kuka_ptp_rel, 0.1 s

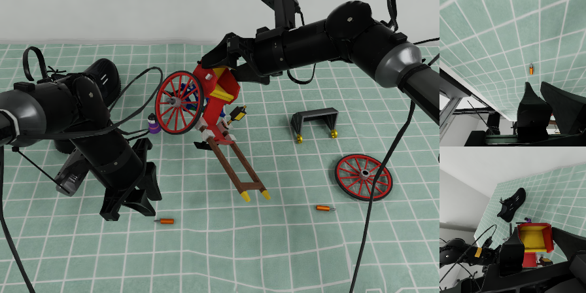R joints 19 126 -120 56 53 -18, 498 41 198, 31 80 -51, 42 -60 -68, 72. L joints -12 101 -68 -24 63 -77, 301 161 78, -12 -34 -93, 97 -22 -4, 22. Camera 12 52 577, 63 -1 -77, -1 -100 1

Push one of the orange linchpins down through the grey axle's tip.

R: PTP_REL {A1 0.11, A2 -0.02, A3 0.05, A4 -0.04, A5 -0.10, A6 0.07}
R: GRIP(31.8)
L: PTP_REL {A1 -1.87, A2 -0.02, A3 0.11, A4 2.54, A5 -1.25, A6 -4.71}
L: GRIP(21.1)
